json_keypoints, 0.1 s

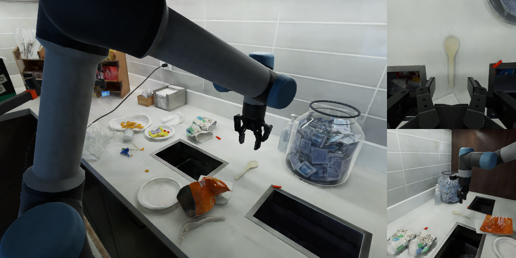R 615 -12 130, 0 0 -100, 2 -100 0, 51. Camera 18 -344 527, 61 64 -47, 72 -69 0
{"arm": {"points": [615.1, -11.8, 250.0, 614.1, 23.0, 129.9, 615.8, -47.8, 130.2]}}

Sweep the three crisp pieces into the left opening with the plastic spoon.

{"done": true}
